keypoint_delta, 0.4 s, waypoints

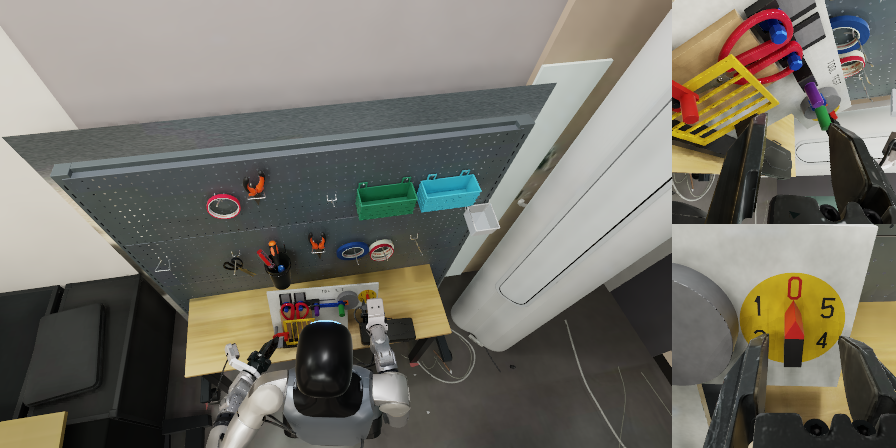R 121 1145 466, -8 38 92, 100 -1 9, 39. L -189 1113 324, 45 21 87, 50 -86 -5, 36. Camera 1328, 0 82 57, 100 0 0

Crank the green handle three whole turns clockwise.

R478487462490521488483472514 L500500500502496500498504500
